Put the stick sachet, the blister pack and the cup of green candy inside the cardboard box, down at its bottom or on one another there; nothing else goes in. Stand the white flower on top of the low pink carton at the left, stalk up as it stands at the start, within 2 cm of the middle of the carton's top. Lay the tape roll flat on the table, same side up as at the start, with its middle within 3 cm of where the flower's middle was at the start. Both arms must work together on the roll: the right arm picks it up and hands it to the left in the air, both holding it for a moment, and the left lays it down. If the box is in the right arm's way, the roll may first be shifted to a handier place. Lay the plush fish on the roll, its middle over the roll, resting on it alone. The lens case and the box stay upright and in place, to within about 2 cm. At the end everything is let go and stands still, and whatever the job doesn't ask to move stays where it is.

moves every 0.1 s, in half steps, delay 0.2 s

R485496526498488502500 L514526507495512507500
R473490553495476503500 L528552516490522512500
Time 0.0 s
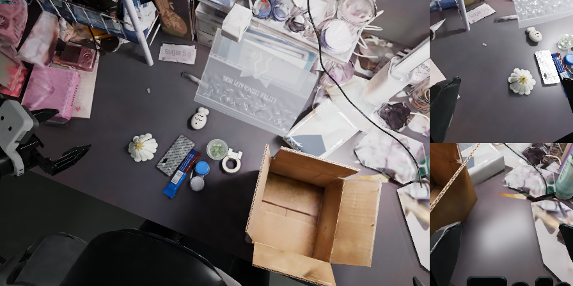C575 R581633235489557581599504511082e546620180 L440636293559557557571497429082e413631232

R444482580491458506500 L543586519488536521500
R425478593487448507500e554446539 L553606517485544526500
R401482588483440508500e550436542 L553614508486546528500
R386486577482438510500 L549614499488544529500
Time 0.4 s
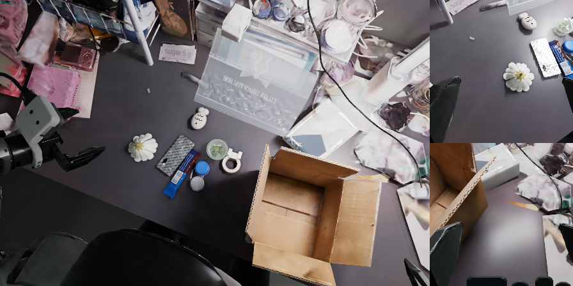C575 R576631245476561576596505527082e551617185 L445646295562565543559497420082e412630235

R373488553479436509500 L535594492491536523500
R368490532475434506500 L526572490494530520500
R378500513476440503500 L513540495498516511500
R391508506480450501500e511434541 L506516499501508506500
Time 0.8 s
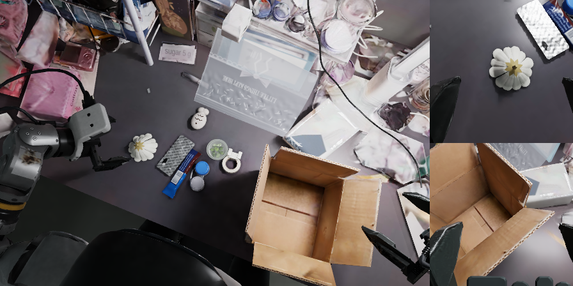C575 R556626258449567553578511561082e560606194 L453664295560577522538497408082e412630242

R421512504486466501500e505444530
R444508505492478502500 L501496504
R470504505497490507500 L499496506
R488504501497496505500 L499494506
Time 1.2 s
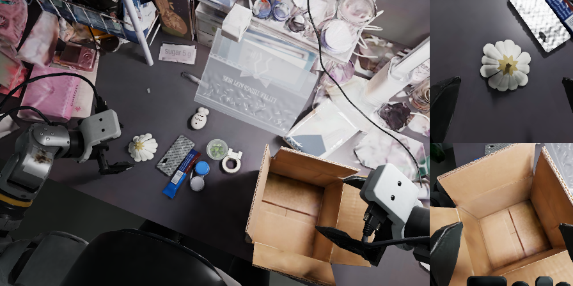C575 R539626260439573529557516580082e562595201 L455668294559579518534496406082e412630243

L499496504
R500496502 L498496502
R501494504 L500496502
R501492504
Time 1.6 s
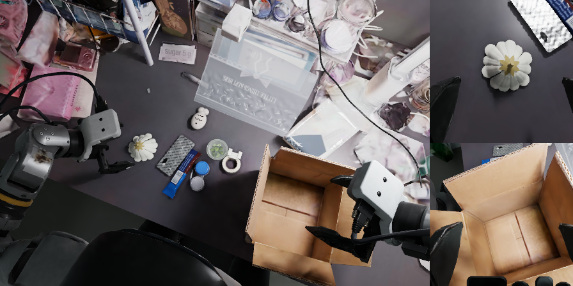C575 R537628260436573525554519582082e562595203 L455667294559579519533498406082e412630244

R501492504
hold
hold
hold
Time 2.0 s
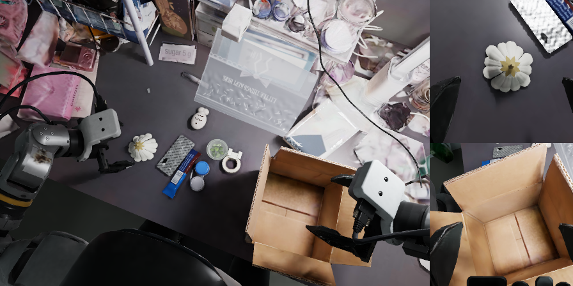C575 R537627260436572526554519582082e563594203 L455667294559579519533498406082e412630244

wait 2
L512522506
L523546509
L524562507
L518568500
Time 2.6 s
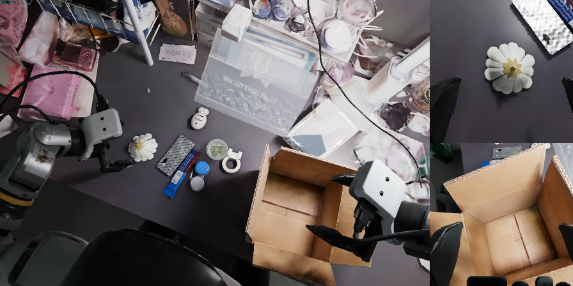C575 R537627260436572526554518582082e562594203 L456668295558579520533499406082e413631244

L514556499
L514546499
L508526498
L506514499
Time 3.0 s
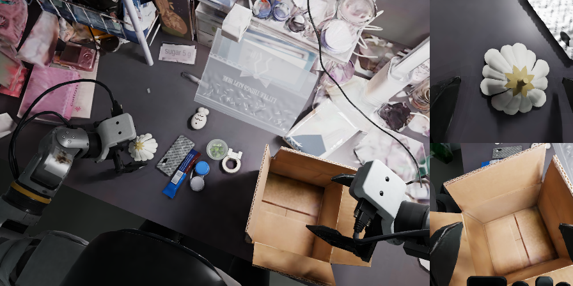C575 R537627260436572526554518582082e562594203 L459678296558579520534499406082e416635245

L503508495498500498464
L501508494496500499464
L501508494496500499477
L500508492496498499489
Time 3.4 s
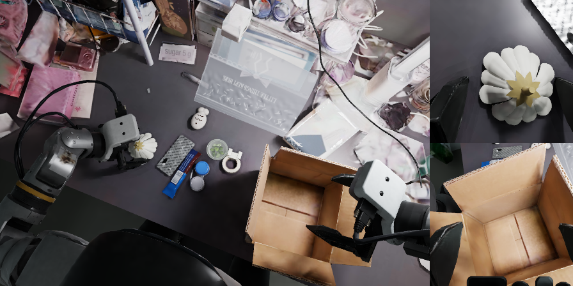C575 R537627260436572526554518582082e562594203 L460680297559578520533500406063e417636246

L501508494496498501489
L501508494496498501489
L501498494
L500488492
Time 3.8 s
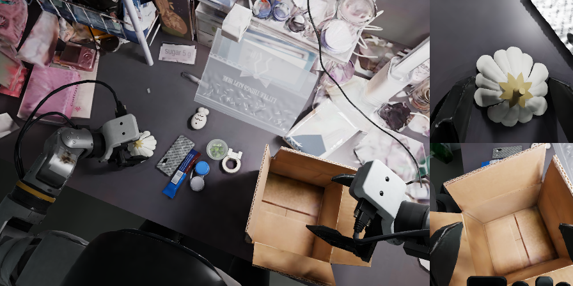C575 R537627260436572526554518582082e562594203 L460680297559578520533500405058e417636246

L500488492
L501490496
L504490501
L506492501
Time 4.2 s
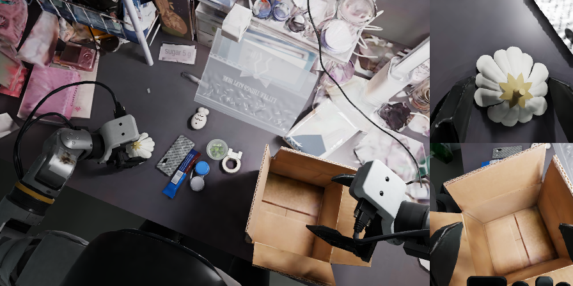C575 R537627260436572526554518582082e562594203 L459679296557580520534499406058e417635246

L506492501
L504494501
L502496502
hold
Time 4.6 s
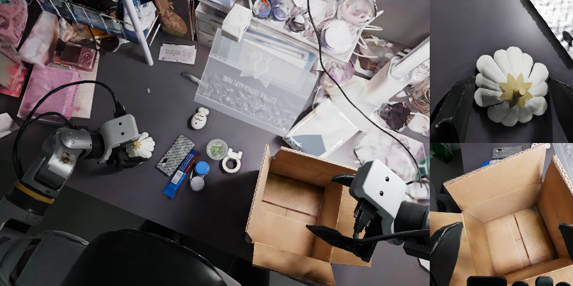C575 R537627260436572526554518582082e562594203 L459679296558579520534499406058e417635246

hold
hold
R486500511504498499485 L492466510500496498490
R474498522508494498485 L482434519498490498490
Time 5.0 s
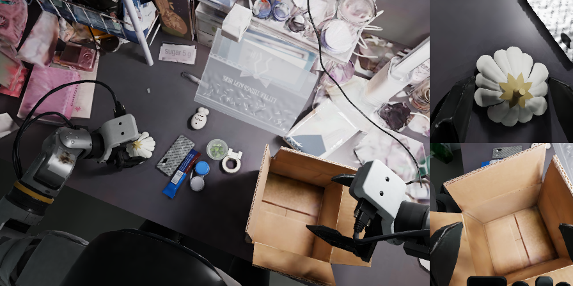C575 R537627260436572526554518582082e563595203 L460678296558579520534499406058e416635246

R455498539510488498492 L444440552498474498490
R445504545505484497500 L411464579498460498490
R436508560501482487500 L383484592498450500490
R431512567498482482500 L374488586498448500490
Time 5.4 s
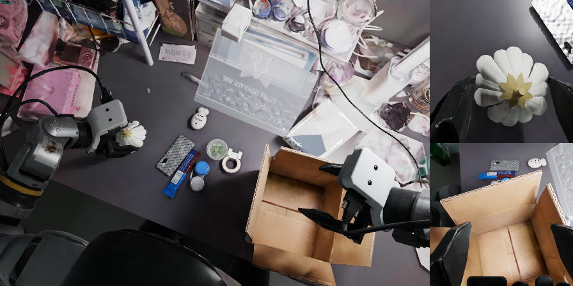C575 R531623266434570529549511586067e564597210 L454670302557579524541498409058e415632249

R418526574496480472500 L368486577498446500490
R411540578492482465500 L364482572498446500490
R414574573489482453500 L368482559500448502490
R423600567490482447500 L373482545500448502490
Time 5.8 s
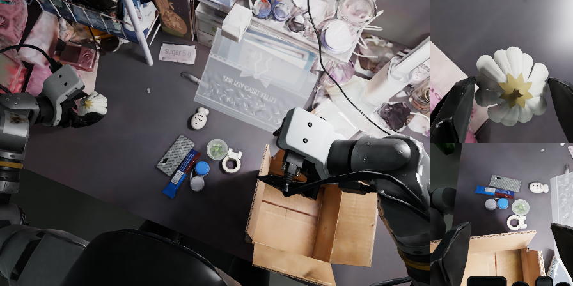C575 R514623279437575520534504594067e561601232 L433667317547579539567497426058e415629254

R446628553491480441500 L396486528501458504490
R465638545494478438500 L416488519501466504490
R493636534497478439500 L449494510499480504490
R510626526499476443500 L472498504499490504490
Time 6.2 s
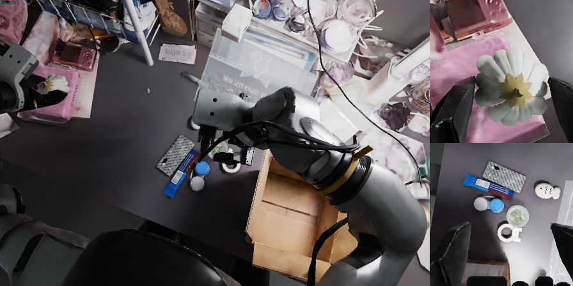C575 R499640288459591505520503598067e546601253 L414664325535579551584497446058e415625260

R521596520502480454500 L485500499
R520570516502482465500 L490500500
R515536511503488479500 L492500500
R508514508503492487500 L492500500
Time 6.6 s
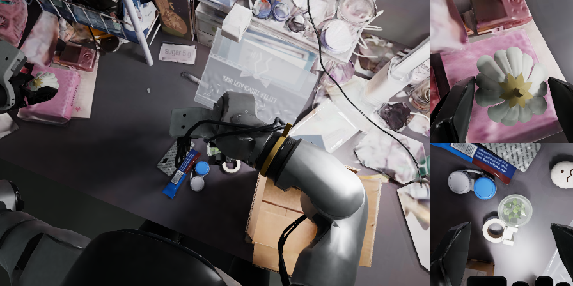C575 R498660291484599498509503600067e534605260 L411663326532579553587497451058e415624261

R503500505505496493500 L494500499
R499498504503496495500
R499496504503496497500
R497496505505494497500
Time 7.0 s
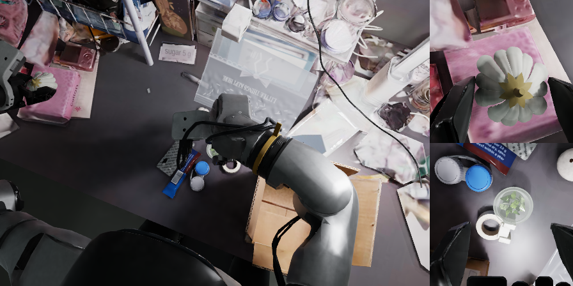C575 R500665292492600498506503600067e531607261 L410663326531579553588498452058e415624261

R497496505503496497500
R501498504
hold
hold
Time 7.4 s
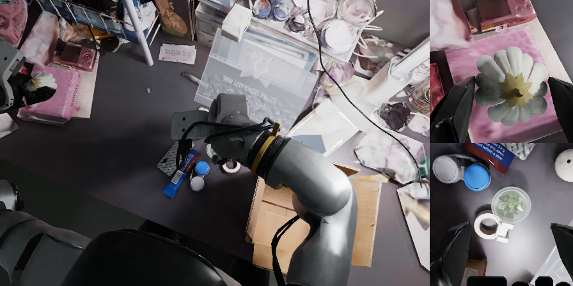C575 R500665292493600499505502600067e531606261 L409663326530579553588499452058e415624261

hold
R497524497 L498514498
R496550493500498498500 L495526497
R497564497 L495538495
R501564504 L497542497
R503552505 L500536498
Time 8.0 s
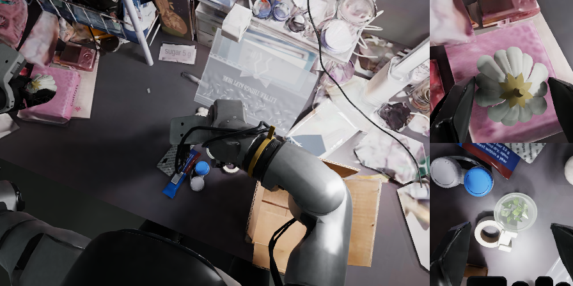C575 R499670291494600498503502600067e530609261 L408666325530580553588499452058e415624261

R503542503 L502530500
R504524501 L502520500
R502512500 L502514502
R502504498500500500465 L504510499
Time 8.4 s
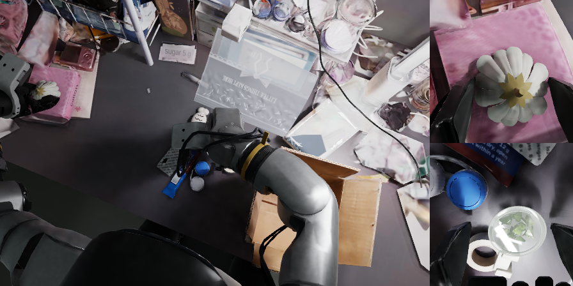C575 R499678292494600499503501600067e527614260 L408671325530579553588499452058e416626261

R502504498500500500465 L503510497
R502504498500500500480 L503508497
R502504498500502500489 L503508497
R502504498500502500489 L503508497
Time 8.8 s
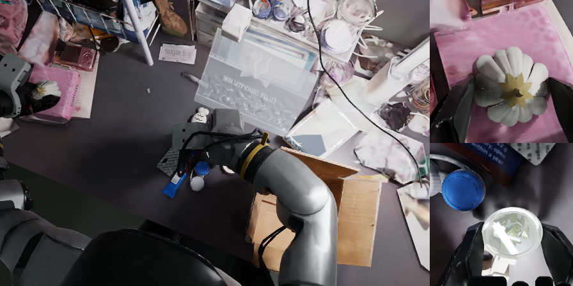C575 R499679292494600499503501600044e527615260 L408672325530579554588500452058e417627261

R502504498500502500489 L503508497
L503508497498500498520
L503508497498500498520
L505508495498500498514
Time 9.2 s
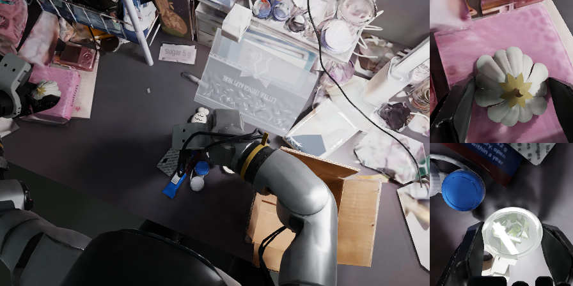C575 R499679292494600500503501600044e527615260 L408672325529579554588500452060e417627261

L506508492
L505508493
L503508495
L503506495
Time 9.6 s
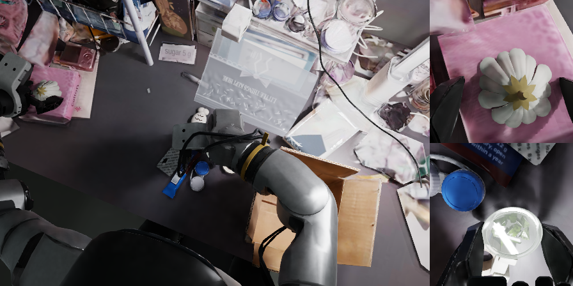C575 R499679292494600500503501600044e527615260 L408672326529579554588501452075e417627262

L503504493
L503502493
R500492498 L500484490
R500482498 L496468484
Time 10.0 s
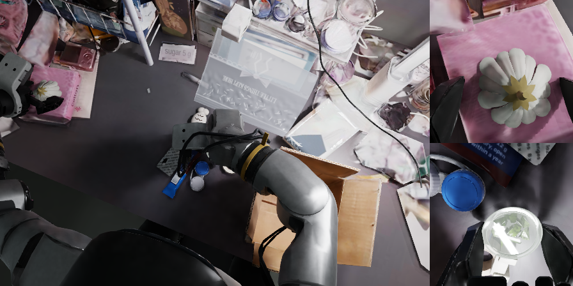C575 R499679292494600500503501600044e527615260 L408672326529579554588501452075e416627261

R500484498 L489438480
R496486499 L487406487
R492492500 L491392496510502498500
R494492501 L495400497511502495500
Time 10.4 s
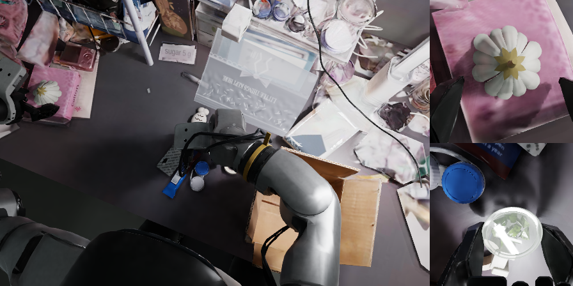C575 R500678292495600500505500600044e528614260 L406669320529582549588498453076e414625258

R494492501 L499432504509502496500
R492492502 L502456510510502498500
R494494501 L503472512508502500500
R496498501 L501476512508502500500
